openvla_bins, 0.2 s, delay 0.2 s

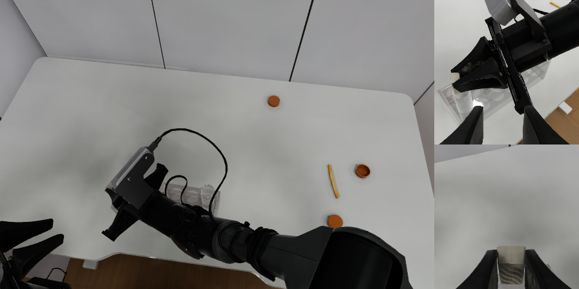R -205 88 628, -77 -22 60, 54 -73 42, 18. L -254 135 471, 65 -23 72, 66 64 -39, 25. Camera 749, 0 -50 -87

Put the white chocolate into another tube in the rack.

128 128 128 128 128 128 36 128 128 128 128 128 128 67
